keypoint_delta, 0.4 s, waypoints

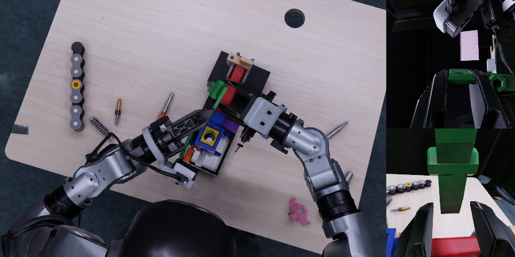R 56 824 203, -81 20 55, 51 -22 83, 33. L 26 752 154, 86 -16 48, 5 97 23, 18. Camera 1082, 0 99 17, 100 0 0

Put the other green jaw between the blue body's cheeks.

R492505505498501496503500504 L500500500499482496501517504
